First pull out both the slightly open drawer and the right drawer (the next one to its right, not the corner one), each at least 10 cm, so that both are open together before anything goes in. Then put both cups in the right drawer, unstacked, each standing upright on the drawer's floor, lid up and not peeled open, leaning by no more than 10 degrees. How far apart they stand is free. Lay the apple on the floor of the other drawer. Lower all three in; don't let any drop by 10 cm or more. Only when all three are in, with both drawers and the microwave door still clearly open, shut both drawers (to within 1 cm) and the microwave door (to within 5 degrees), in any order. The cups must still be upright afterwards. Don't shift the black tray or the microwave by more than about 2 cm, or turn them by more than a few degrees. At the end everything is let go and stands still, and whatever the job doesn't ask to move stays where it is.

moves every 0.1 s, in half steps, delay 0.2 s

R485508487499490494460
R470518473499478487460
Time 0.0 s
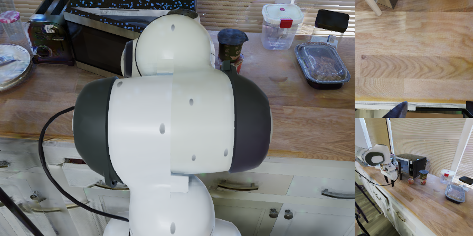C546 R500688427498600503600502494084e497573316

R455526460500470483460
R454524457501470481473
R458526455501468478485
R456526458501466478495
R454528457502468480500
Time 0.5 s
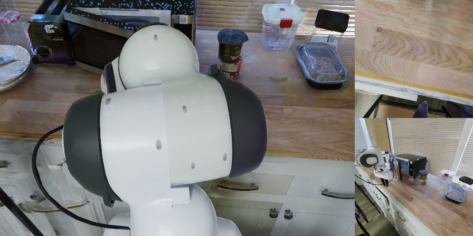C546 R491693419510599502598490517027e495573312

R455526460501468481500
R455530463500466480500
R456532466500466480500
R457538471502468480500
R456544476502468480500
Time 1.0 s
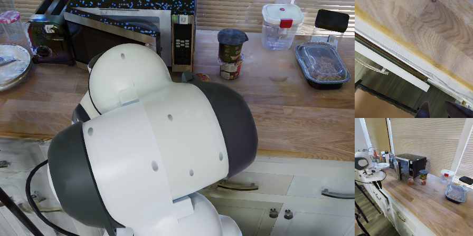C546 R479700409527596508584473547024e492574308

R455548480500466480500
R456550486500466480500
R459550492500468480500
R459552495501468481500
R458554497501468481500
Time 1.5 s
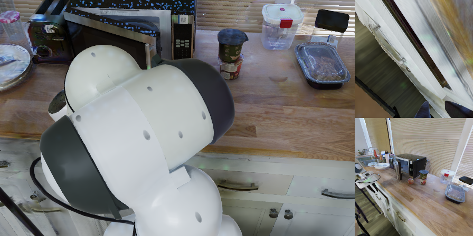C546 R468712402540590518559460570024e488574316

R460554498501468481500
R474532498501482488500
R479526502500484490500
R479522502501480488500
R472534495501480488500
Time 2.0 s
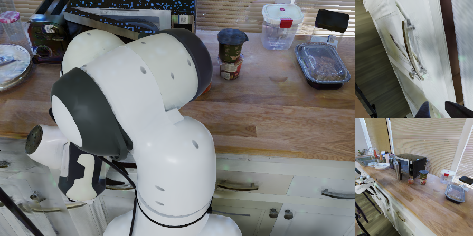C546 R459724401546584528533454582024e485576337

R483524500500490493500
R489514505502492494500
R487512501502490494500
R486516495500490493500
R490514500501492496500
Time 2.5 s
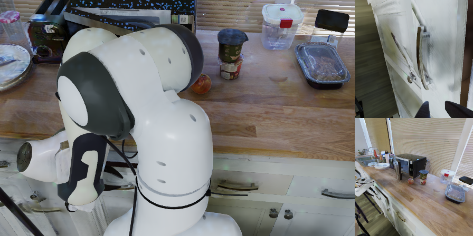C546 R454729400549580535518452586024e484579347

R492510504501494496500
R492512501501494496500
R490512500501494496500
R492510501
R497504500
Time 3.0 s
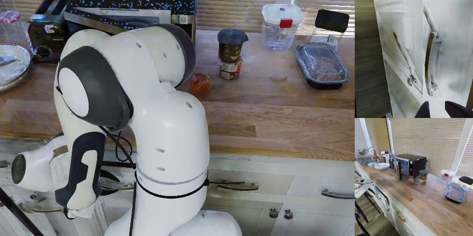C546 R452733399550578538510451587024e482582352

hold
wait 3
R495526514500498500500
R490554525
R486574529
R490558525498500499500
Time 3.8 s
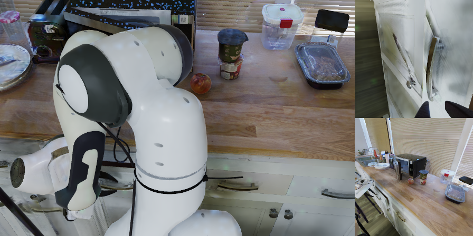C546 R450736401549577540508451587024e481584356

R492534519
R497520510
R500522507
R500512497494500501500
R497504483489500502500
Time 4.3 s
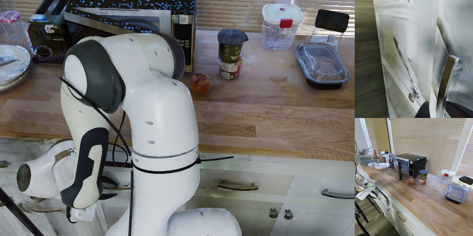C546 R449748405550577539508451587024e478594370

R494498451478502504500
R492498425472502504500
R494498434478500504500
R494498436483500503500
R494500436483500503500
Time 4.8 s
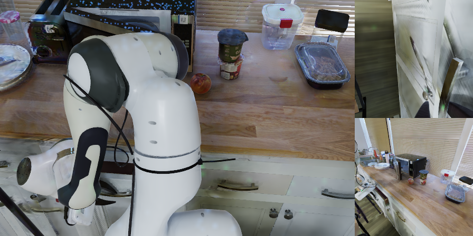C546 R448749397549583528508464593025e479594370

R493500421480502503500
R492500415482502502500
R493502418482502502500
R496502428486500502500
R495502445490500503500
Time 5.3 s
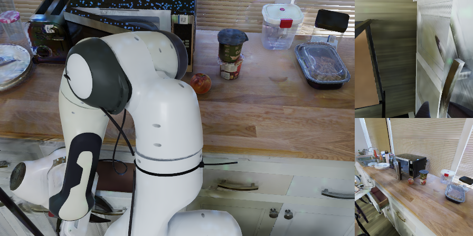C546 R446749380548587516509478597024e479591367

R498500459493500503500
R500456476492502501500
R502412484487500501500
R508374489479500502500
R511372488473500503500
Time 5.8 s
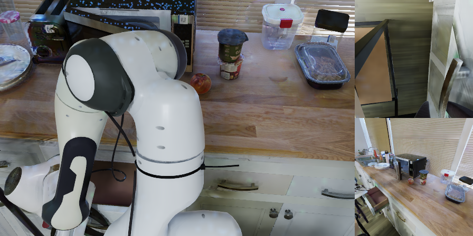C546 R445745370546588507509487599024e480588361

R508426489479502502500
R503468492490500500500e489488426
R500498493
R503506500
R502502504
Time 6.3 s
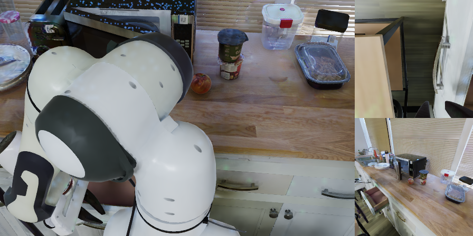C546 R446725368546589496509499600024e481575328

hold
hold
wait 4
R511498513502512504500
R520494524504522508500
R531490535505532511500
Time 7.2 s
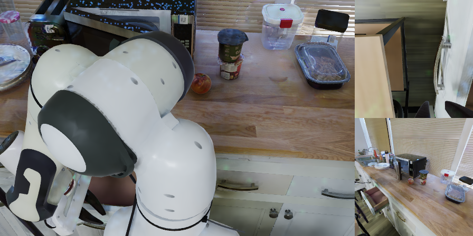C546 R447725368545589495511500599024e482575329

R533490533503536512500
R533490536503538512500
R534490539503536512500
R531490535503536512500
R531490535503536512500
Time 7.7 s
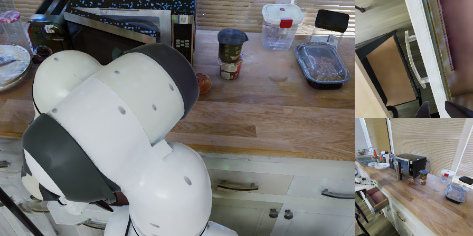C546 R455723378534593487541497591024e481575321

R535492533503538512500
R537492531502538511500
R537494524502538511500
R538494523502536511500
R540496516501536513500
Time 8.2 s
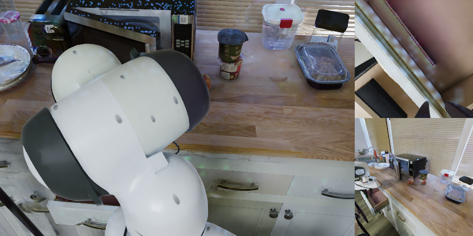C546 R464721387519596481570500571024e482574319

R542498513498536513500
R543498509498538513500
R543500506498538513500
R542500503498536513500
R542500503498536513500
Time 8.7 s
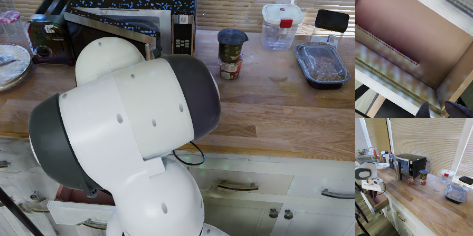C546 R475720391501597478590509542024e485574320

R541498505498538513500
R539498504498538513500
R539498504496536512500
R539500504496536512500
R538502505498536513500
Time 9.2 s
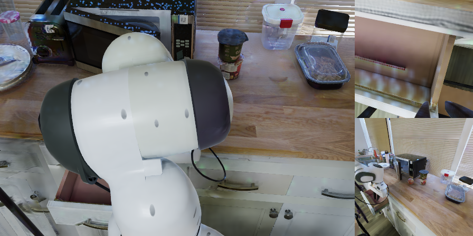C546 R486720392483596479598519509024e488574321

R539502508498538513500
R540500506498538513500
R540500506498538513500
R539500508498536513500
R541500508498536513500
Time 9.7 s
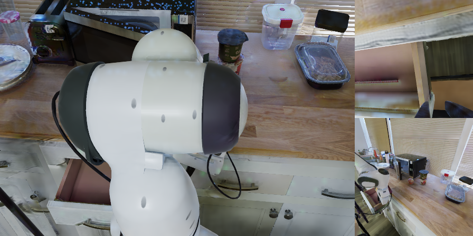C546 R498720393467593486592529474024e492573324

R543500509498538513500
R543500509499538514500
R544506507501536513500
R546510508503536512500
R550518506506538512500
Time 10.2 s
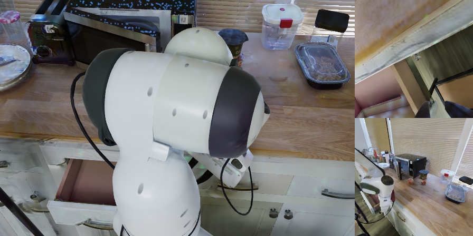C546 R509720395455589499574537444024e498573327

R550522506509538511500
R551528505513536509500
R551530505516534509500
R551534505517536507500
R552534503517536507500
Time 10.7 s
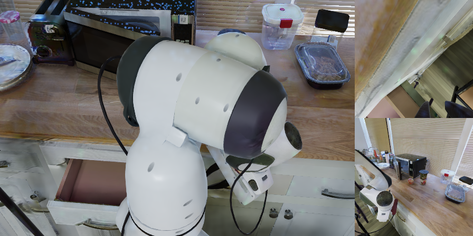C546 R523725396450584523548548426024e506575331

R551534505515536506500
R551532505515536506500
R551532505516534505500
R545528506515530506500
R533520506511522505500
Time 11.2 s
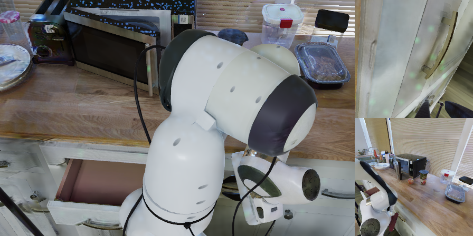C546 R536733396458576549519560422024e518578337

R525516506508518503500
R521514505508516503500
R520514502508514503500
R520514500506510502500
R515510503504508501500
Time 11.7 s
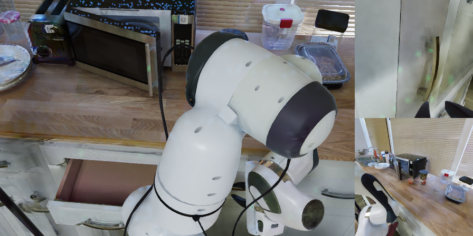C546 R544737397466570562502567426024e526582340

R511508505504508501500
R509506504504506501500
R512508501503506502500
R513508502503508502500
R510508503503506502500
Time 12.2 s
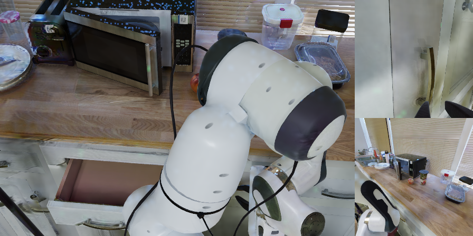C546 R547739397470568567496569428024e530584341

R503506502
hold
hold
hold
hold
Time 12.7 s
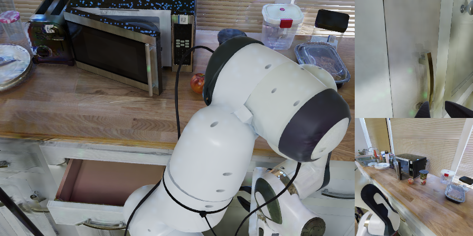C546 R549740397472567569493570429024e533585342

R498520523
R494540545
R493546554
R498538533
R506522512
R506514502
R500512503
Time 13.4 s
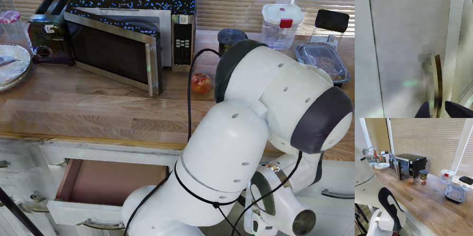C546 R547748406471567569493570429024e538591349

R500504493494502498500
R498500482488502499500
R495500452473500500500
R492500425463500503500
R493500438472500502500
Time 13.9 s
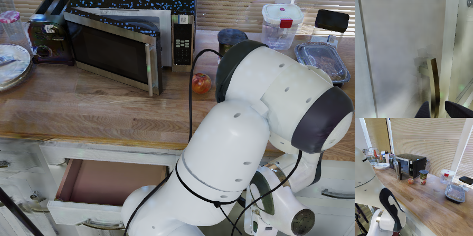C546 R548749404472570566493567426024e538591350

R492500443474500501500
R493500438470500503500
R492500415465498504500
R490500411470500503500
R491500420478500504500
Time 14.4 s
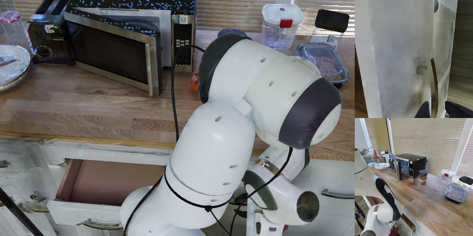C546 R546749389470584545491545411025e531586347

R491500420480498500500
R491500420482498502500
R491500420483500503500
R491500417483500503493
R490500419483500500493
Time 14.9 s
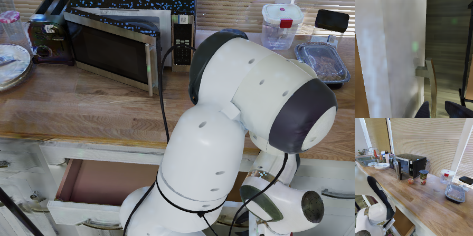C546 R544749370468590529491528404025e527582342

R492500433486500499500
R494500451490500500500
R497498466494500501500
R498498479
R498498486
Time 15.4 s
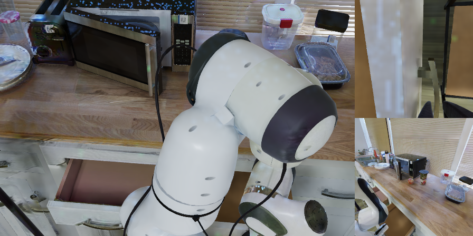C546 R543749355467593519491517402019e525580337

R504456491493500500500
R510412490490500500500
R519374487480500500500
R523368482473500503500e361470375
R523422482475500504500e424492438
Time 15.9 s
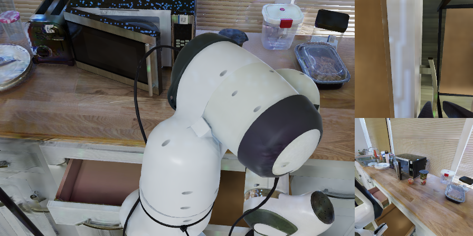C546 R544739352467593514491512401018e517576329

R514462491486500502500
R498502496
R497508498
hold
hold
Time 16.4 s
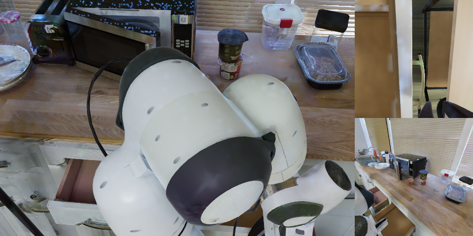C546 R547725350465594503491499400018e501573315

hold
hold
R501486526504490498540
R503472551505478496540
R501462570505474496540
R502464566506474499533
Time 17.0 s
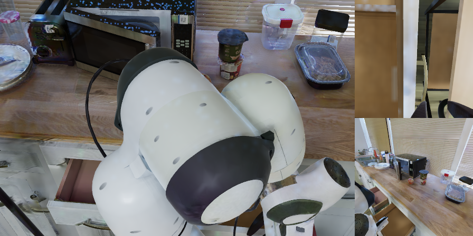C546 R548724353466594502496501400041e500573315

R503470557506476499521
R503468557506476499508
R501468560506474499500
R502468558506476499500
R504470560504476498500
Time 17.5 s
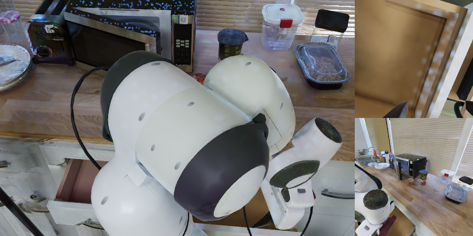C546 R548715370469595500521506402084e499573315

R504470560504474498500
R503470561504474498500
R507472559507476497500
R505474561508476496500
R504476562508476496500
